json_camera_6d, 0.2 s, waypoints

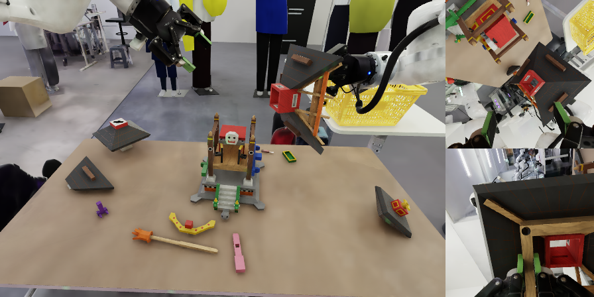R 223 -194 626, -98 11 -18, 1 87 49, 15. L -51 -215 579, 71 56 42, 40 -82 42, 82. Camera 577, 2 -82 -57
{"right": {"position": [0.223, -0.194, 0.626], "rotation": [-0.212, -0.479, 0.852, 0.007, 0.871, 0.491], "gripper": 0.015}, "left": {"position": [-0.051, -0.215, 0.579], "rotation": [-0.575, 0.129, 0.808, 0.399, -0.818, 0.415], "gripper": 0.082}}

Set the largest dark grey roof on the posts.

{"right": {"position": [0.204, -0.211, 0.604], "rotation": [-0.209, -0.467, 0.859, -0.133, 0.884, 0.448], "gripper": 0.000}, "left": {"position": [-0.038, -0.221, 0.567], "rotation": [-0.554, 0.009, 0.833, 0.418, -0.862, 0.288], "gripper": 0.082}}
